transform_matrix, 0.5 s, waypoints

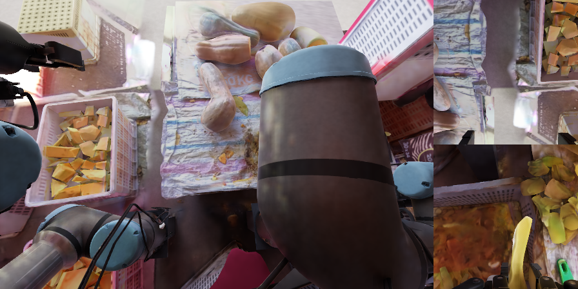R 79 -542 156, 1 6 -100, 100 -8 1, 26. L 377 302 471, 49 0 -87, -1 100 0, 88. Camera 70 -1 800, 33 -5 -94, -6 -100 3
right matrix: 0.081 0.997 0.010 0.079 0.995 -0.081 0.057 -0.542 0.057 0.005 -0.998 0.156; gripper: 0.026
left matrix: -0.869 -0.006 0.494 0.377 -0.004 1.000 0.004 0.302 -0.494 0.001 -0.869 0.471; gripper: 0.088

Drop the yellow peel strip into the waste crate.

right matrix: 0.214 0.977 0.004 -0.001 0.977 -0.214 -0.003 -0.564 -0.002 0.005 -1.000 0.036; gripper: 0.006
